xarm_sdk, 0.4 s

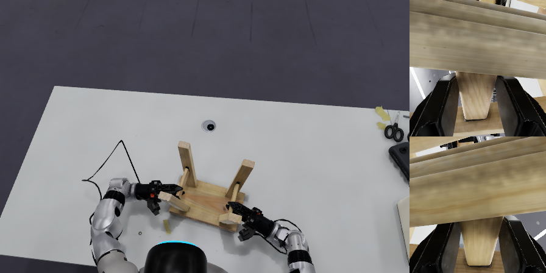R 248 -113 130, 44 89 14, -2 -15 99, 28. L 287 44 129, 4 -99 14, -4 -14 -99, 28. Camera -30 -50 1043, 49 3 -87, 6 -100 0
right.set_servo_cartesian([248.4, -112.8, 130.2, 81.8, -3.1, 154.1])
right.set_gripper_position(279)
left.set_servo_cartesian([287.1, 43.7, 128.9, -82.1, -2.5, -178.2])
left.set_gripper_position(281)

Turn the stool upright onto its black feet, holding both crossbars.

right.set_servo_cartesian([246.2, -105.6, 161.6, 87.0, -11.9, 154.3])
right.set_gripper_position(0)
left.set_servo_cartesian([278.5, 56.6, 154.2, -83.2, -12.9, -176.3])
left.set_gripper_position(0)
